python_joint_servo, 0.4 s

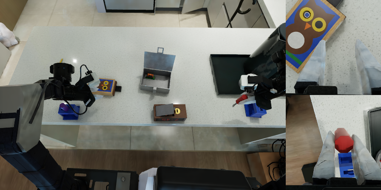R joints -4 112 -96 68 20 -81, 329 -283 150, 5 34 -94, 98 -18 -1, 19. L joints 7 109 -58 14 -34 56, 366 280 72, 35 -51 -79, -82 -58 1, 35. Camera 72 74 691, 43 2 -90, 4 -100 0
right.servo_j([-0.062, 1.948, -1.670, 1.191, 0.341, -1.422])
right.gripper.move(0.019)
left.servo_j([0.129, 1.909, -1.017, 0.250, -0.593, 0.973])
left.gripper.move(0.035)

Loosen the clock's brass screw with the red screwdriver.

right.servo_j([-0.265, 1.987, -1.769, 1.271, 0.356, -1.507])
right.gripper.move(0.000)
left.servo_j([0.289, 1.831, -1.104, 0.471, -0.529, 1.072])
left.gripper.move(0.036)
